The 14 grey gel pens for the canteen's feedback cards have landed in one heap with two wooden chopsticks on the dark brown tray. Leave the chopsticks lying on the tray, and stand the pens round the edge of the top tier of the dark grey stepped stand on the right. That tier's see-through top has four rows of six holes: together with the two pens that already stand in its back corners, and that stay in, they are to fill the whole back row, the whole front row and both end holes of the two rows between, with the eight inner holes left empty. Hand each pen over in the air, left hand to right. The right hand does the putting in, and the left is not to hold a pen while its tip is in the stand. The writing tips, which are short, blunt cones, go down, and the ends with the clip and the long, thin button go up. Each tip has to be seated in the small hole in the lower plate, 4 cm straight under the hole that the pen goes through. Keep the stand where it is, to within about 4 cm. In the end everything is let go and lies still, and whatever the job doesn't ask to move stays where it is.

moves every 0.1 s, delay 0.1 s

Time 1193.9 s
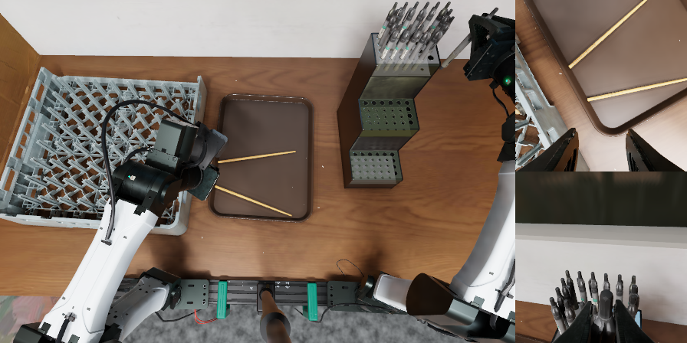C570 R581600354482517597598505518012 L466668313526588540583501444030

R510535542497503497490 L502504495
R506524525497502498490 L502503496
R505517513498502499490 L502500498
R505513507
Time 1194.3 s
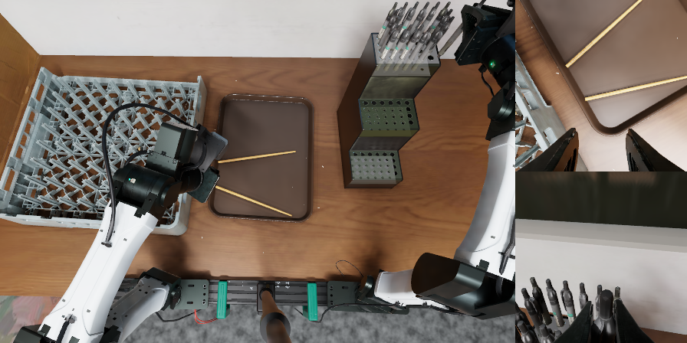C570 R584607365484518597599502516012 L466669312527588540582501443030

R504512506
R503514506
R503514506
R503514505
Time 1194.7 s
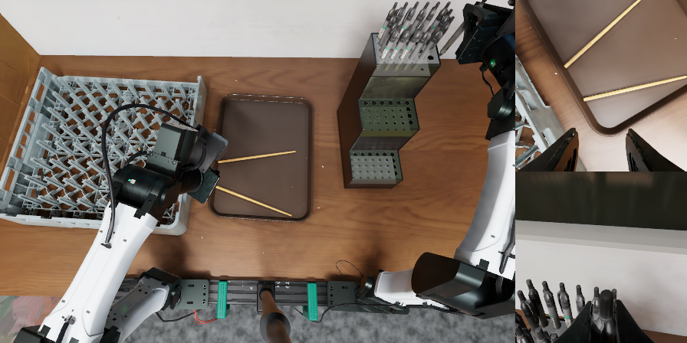C570 R584606365485518597599501515012 L467669312528588540582500443030

R502513504497500500490
R501510503
R501505501
R500501500
